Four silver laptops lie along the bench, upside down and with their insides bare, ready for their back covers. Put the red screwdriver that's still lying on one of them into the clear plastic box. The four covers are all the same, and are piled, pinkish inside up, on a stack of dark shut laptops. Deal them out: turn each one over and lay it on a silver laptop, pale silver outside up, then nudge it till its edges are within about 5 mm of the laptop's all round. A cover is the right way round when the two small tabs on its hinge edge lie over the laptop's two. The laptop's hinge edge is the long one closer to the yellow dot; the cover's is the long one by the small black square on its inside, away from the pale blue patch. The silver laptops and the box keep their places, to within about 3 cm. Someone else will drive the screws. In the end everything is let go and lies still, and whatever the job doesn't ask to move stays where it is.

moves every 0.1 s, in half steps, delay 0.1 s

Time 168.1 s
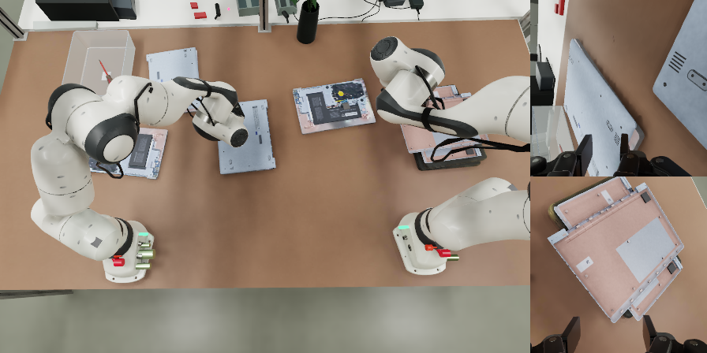C572 R622740384556583501574451453063e641630291 L435784420451559565541581458031e401654329

L447408487488478451540
L441416490487476448540
L442420491485476447540
L444424492487476448539
L442424496486474450530
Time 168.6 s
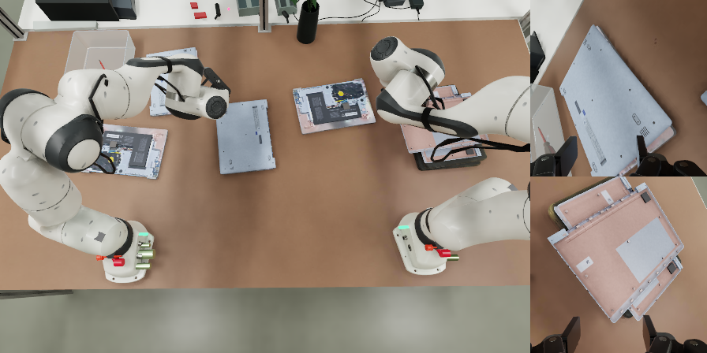C572 R622740384556583501574451453063e641630291 L425768424461575554569562464067e389643319

L441426497488474451522
L441428502488472451513
L442430503488472453500
L443432506487472455500
L446434508488474458500
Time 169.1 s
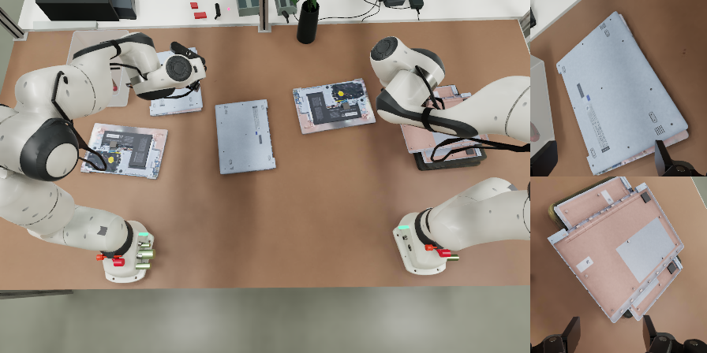C572 R622740384556583501574451453063e641630291 L413756428474587541589538476088e380638311

L448436509487474460500
L450432514489472461500
L450428521489470461500
L451428524487468464500
L452428522485468467500
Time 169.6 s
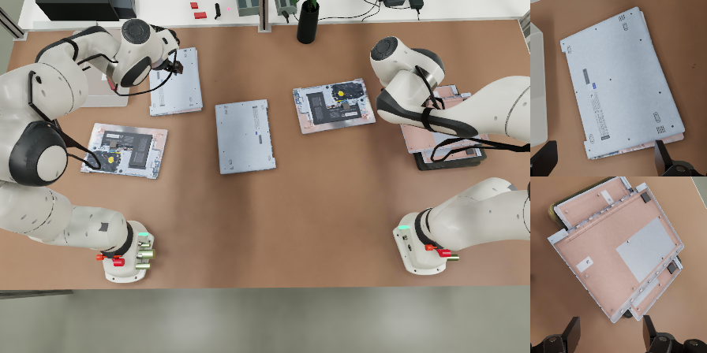C572 R622740384556583501574451453063e641630291 L403745432489595529599514492088e377636307

L461436519486474473500
L472446516488478477500
L486464508491486483500
L498478503496492488500
L504488500498496492500
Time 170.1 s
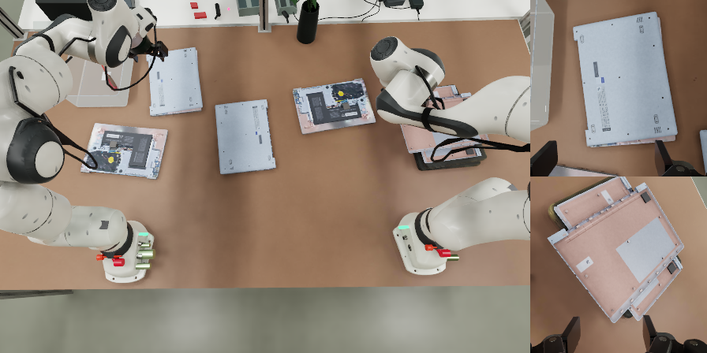C572 R622740384556583501574451453063e641630291 L396737435496598521600503504088e375636306

L505494499499498495500
L505494499
L504494500
L504494500
L506492501
L506492501
L506492501
L506494501
L506494501
L504494500
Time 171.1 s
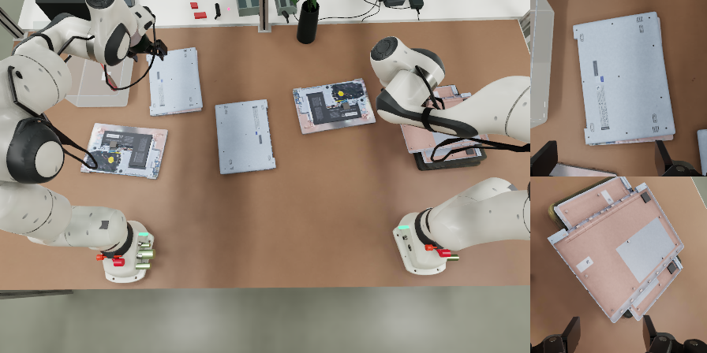C572 R622740384556583501574451453063e641630291 L396737435497598521600502505088e375636306

L504496500
L504496500
L504496500
L504496500
L504496500
L503496499
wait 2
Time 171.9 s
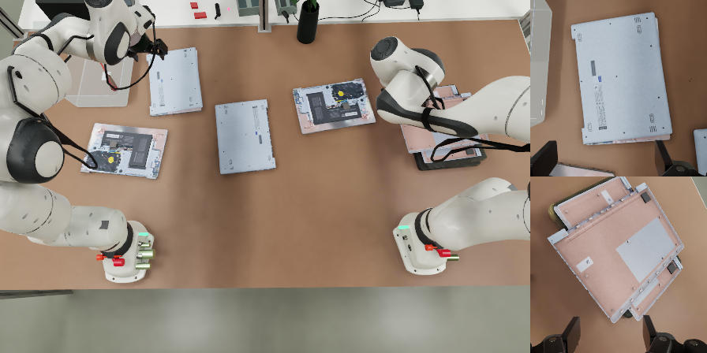C572 R622740384556583501574451453063e641630291 L397736435498598521600500505088e375636306

hold
hold
L498512522
L498526546504500500500
L497542571
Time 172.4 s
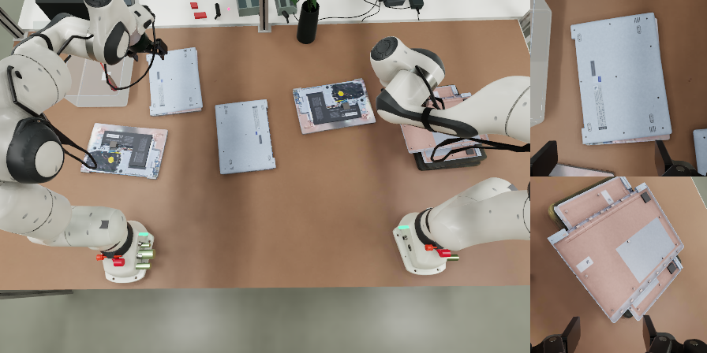C572 R622740384556583501574451453063e641630291 L397737436499598521600500505088e375637309

L499556591509500501500
L498556592508500502500
L497558598510498503500
L495558602510498503500
L495556606512496503500
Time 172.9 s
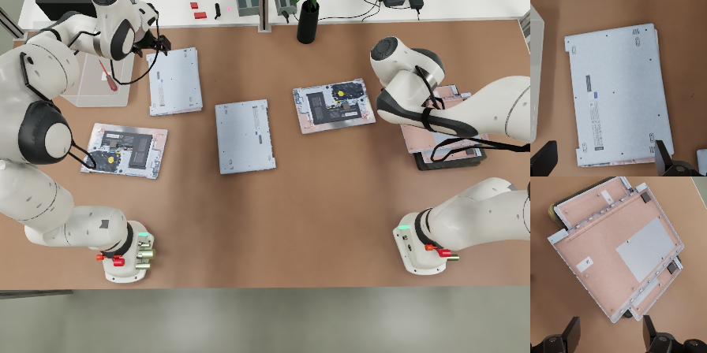C572 R622740384556583501574451453063e641630291 L397744446500598522600499505088e374641318

L495560609512494503500
L494562611512494503500
L497562610511494504500
L499564611511494504500
L500564612513494505500
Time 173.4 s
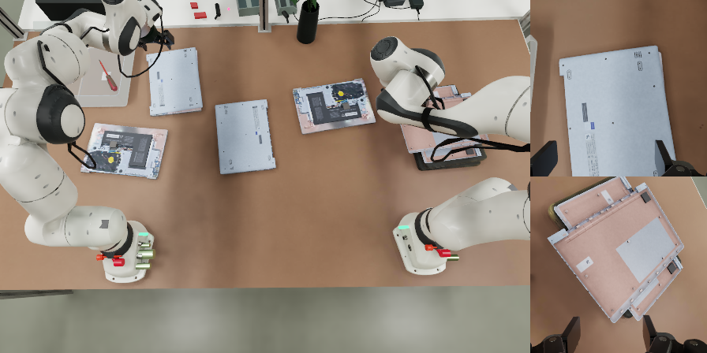C572 R622740384556583501574451453063e641630291 L395755463500597526600499505088e374651334

L501564610513494505500
L501566610514494504500
L501566610514494504500
L501568610514494504500
L501570610515496507500
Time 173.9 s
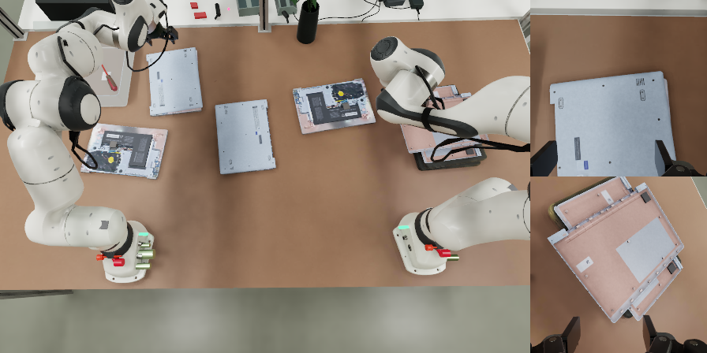C572 R622740384556583501574451453063e641630291 L395766478500596529600498507088e375663346

L502570609515496507500
L502572609516496508500
L503574607517494506500
L504576605517494506500
L507576602519494507500
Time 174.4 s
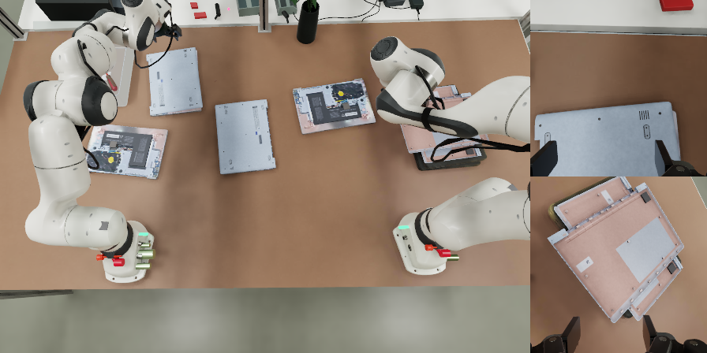C572 R622740384556583501574451453063e641630291 L394777491499595533600499508088e376678356

L507580597522494506500
L507584593522494506500
L509582587522494506500
L509584578525494508500
L510582569528494508500
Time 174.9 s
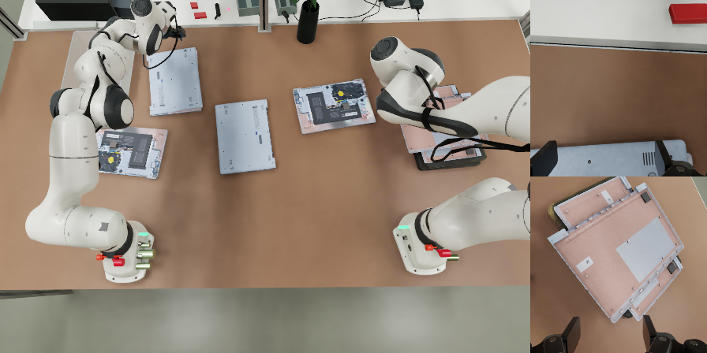C572 R622740384556583501574451453063e641630291 L393792504497592539599498511088e378699363

L513560552524496507500
L515556537520498505500
L514548527516498505500
L513540522515498507500
L515528507513498505500
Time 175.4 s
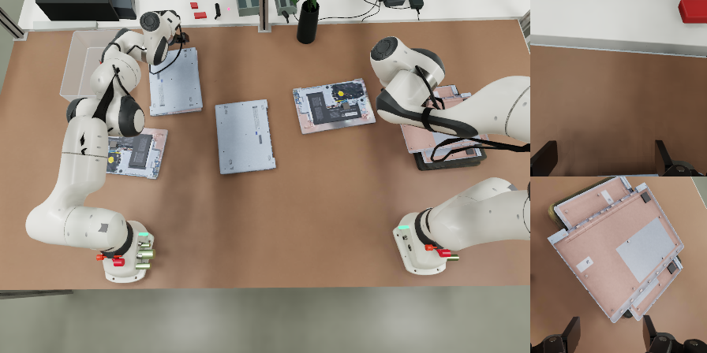C572 R622740384556583501574451453063e641630291 L393803508496589545599498512088e379712364

L516518496510498506500
L517508491509500505500
L514502485509500505500
L511498478506500506500
L509496473504498505500
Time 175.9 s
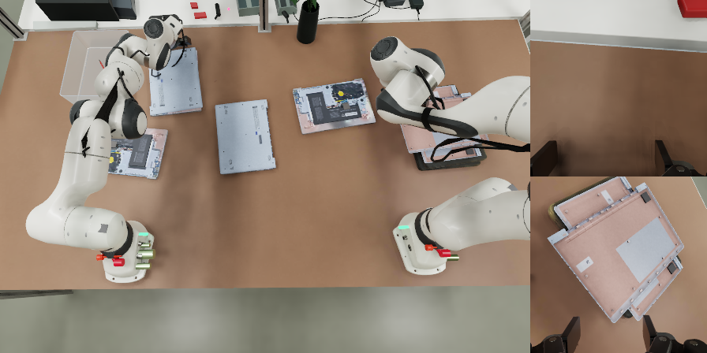C572 R622740384556583501574451453063e641630291 L395807508496588548599498512088e380715364

L508492475
L508490472
L507492469
L507494469
L507496474
